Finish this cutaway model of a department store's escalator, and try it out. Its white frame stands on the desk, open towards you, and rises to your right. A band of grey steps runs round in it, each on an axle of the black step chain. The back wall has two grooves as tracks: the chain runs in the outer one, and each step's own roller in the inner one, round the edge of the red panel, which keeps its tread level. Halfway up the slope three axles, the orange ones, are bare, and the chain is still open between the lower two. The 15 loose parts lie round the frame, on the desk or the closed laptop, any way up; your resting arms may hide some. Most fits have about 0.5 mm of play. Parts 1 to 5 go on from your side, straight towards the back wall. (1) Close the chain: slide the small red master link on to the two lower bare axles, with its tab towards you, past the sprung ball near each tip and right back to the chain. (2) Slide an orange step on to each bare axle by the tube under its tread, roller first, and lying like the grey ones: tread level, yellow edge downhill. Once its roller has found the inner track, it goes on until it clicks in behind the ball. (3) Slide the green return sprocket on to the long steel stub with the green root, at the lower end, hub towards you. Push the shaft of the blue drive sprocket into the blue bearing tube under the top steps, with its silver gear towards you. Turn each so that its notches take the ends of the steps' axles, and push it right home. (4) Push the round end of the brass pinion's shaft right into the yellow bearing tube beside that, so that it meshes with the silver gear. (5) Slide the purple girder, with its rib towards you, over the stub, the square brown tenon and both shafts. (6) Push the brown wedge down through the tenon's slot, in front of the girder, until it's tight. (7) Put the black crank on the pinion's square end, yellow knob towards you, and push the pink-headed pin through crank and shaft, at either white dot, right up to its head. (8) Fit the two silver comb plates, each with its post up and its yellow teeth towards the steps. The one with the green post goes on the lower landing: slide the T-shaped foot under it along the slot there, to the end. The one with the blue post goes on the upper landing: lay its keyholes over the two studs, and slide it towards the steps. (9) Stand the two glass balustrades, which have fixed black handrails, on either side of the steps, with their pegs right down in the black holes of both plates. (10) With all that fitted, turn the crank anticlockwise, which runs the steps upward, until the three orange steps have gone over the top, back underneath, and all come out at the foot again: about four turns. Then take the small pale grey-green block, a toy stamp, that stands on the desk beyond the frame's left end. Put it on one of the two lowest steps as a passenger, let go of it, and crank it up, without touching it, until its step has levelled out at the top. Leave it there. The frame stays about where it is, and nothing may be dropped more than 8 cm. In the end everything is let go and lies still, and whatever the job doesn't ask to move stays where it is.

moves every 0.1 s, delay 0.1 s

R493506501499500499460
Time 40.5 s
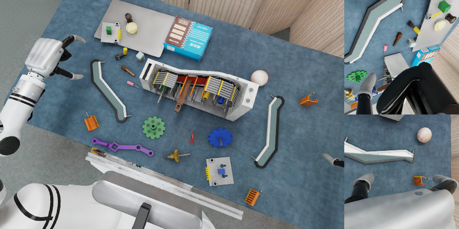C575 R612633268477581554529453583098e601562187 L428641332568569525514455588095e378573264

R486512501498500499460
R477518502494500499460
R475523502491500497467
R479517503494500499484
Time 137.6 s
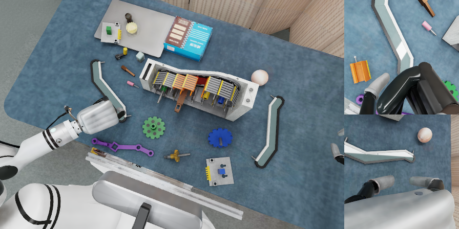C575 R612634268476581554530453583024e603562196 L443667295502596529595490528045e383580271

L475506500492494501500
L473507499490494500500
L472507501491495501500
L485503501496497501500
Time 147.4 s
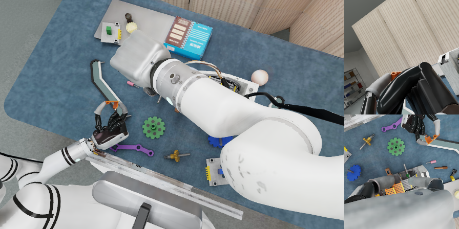C575 R483601294495600496423499564022e553510233 L453652299498468595584551519036e388602257

L509492501517503505490
L509491501518503506490
L509491501518503505490
L509492501517503505490
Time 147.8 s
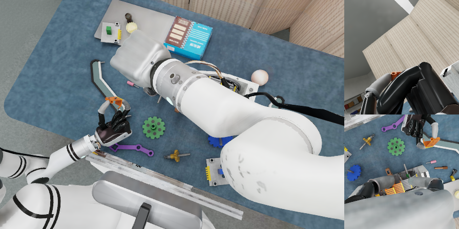C575 R483601294495600496423499564022e553510233 L456649299506445584580553529036e391605256

L509491501518503505490
L509491501518503505490
L509491501518502505490
L509491501518502505490
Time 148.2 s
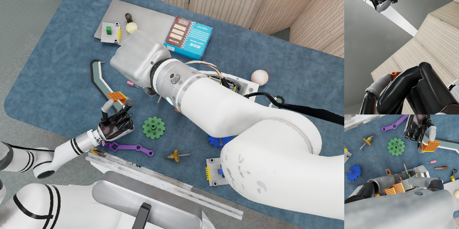C575 R483601294495600496423499564022e553510233 L460646300516427567576552539036e394609257

L509491501518502505490
L509492501518502505490
L509492501518502505490
L509491501518501505490
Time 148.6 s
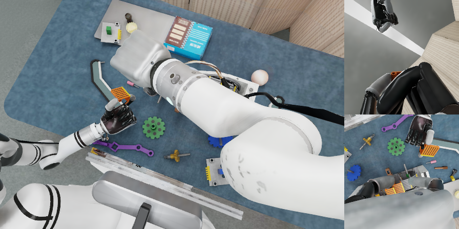C575 R483601294495600496423499564022e553510233 L463644301525414545572548551036e398611258

L509491500518501504490
L509491500518501504490
L510491501518501505490
L509491501518501505490
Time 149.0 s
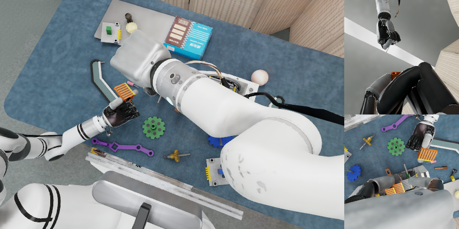C575 R483601294495600496423499564022e553510233 L467641301534408522568540562036e402613260

L509491501519500504490
L509491500519500504490
L509491500518500504490
L508491501518500504490
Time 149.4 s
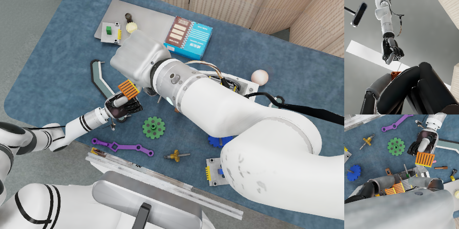C575 R483601294495600496423499564022e553510233 L471638302542409497565527571036e404613263

L509491501518500504490
L509491500518499504490
L509491501518499504490
L508491502518499504490
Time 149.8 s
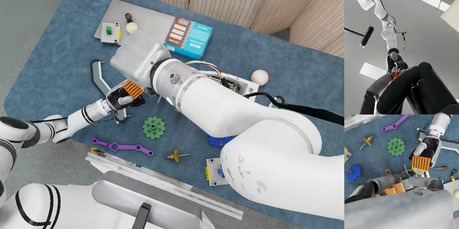C575 R483601294495600496423499564022e553510233 L475635302549417474562513577036e406612266

L508491501518499504490
L507491501518498504490
L508490502518498504490
L508491502518498504490
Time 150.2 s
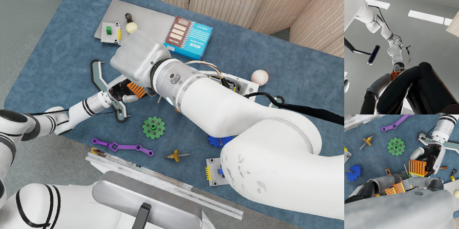C575 R483601294495600496423499564022e553510233 L479632303556430455559496581036e406610270

L508491502518498504490
L508491501518498504490
L508490501518497504490
L509491501518497503490
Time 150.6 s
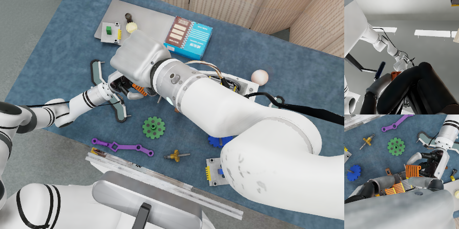C575 R483601294495600496423499564022e553510233 L482629303563449442556479580036e405607273

L509491501518497503490
L509491501518497503490
L508490501517497503490
L509490501518497504490
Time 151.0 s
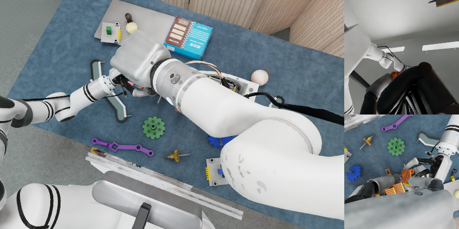C575 R483601294495600496423499564022e553510233 L486626304569470435554462575036e403603276

L509490501518497503490
L509489501518496503490
L510490500515496503490
L508490501511498502490
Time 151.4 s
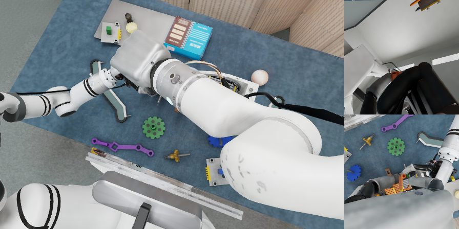C575 R483601294495600496423499564022e553510233 L490623305574489434553448568036e401600278

L506492501509498501490
L504494500506499500490
L504495499503500500490
L505496500503500501490
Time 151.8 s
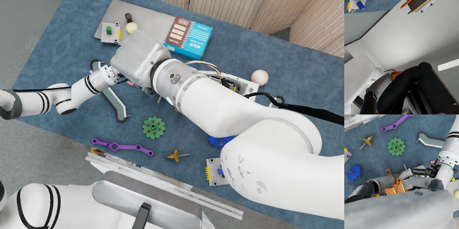C575 R483601294495600496423499564022e553510233 L493621305576498435552442563036e400597279

L505494500503500500490
L505494501503499500490
L503495501
L501497500
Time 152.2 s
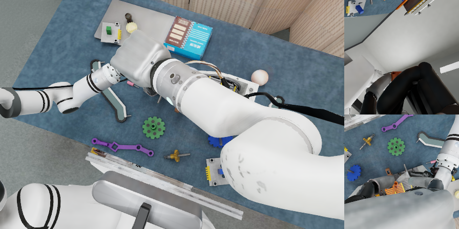C575 R483601294495600496423499564022e553510233 L495619305577501436552441562036e400596279

hold
hold
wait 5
Re513507505
Re524515510
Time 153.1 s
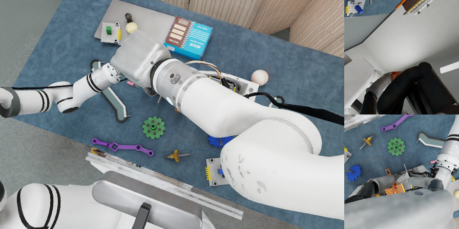C575 R483601294498600499422499563022e555511234 L495619305577501436552441561036e400596279

R497499498498502503500e528520512
R496499497497502504500e528523513
R497500496496502505500e529527513
R498500497496503505500e530531514
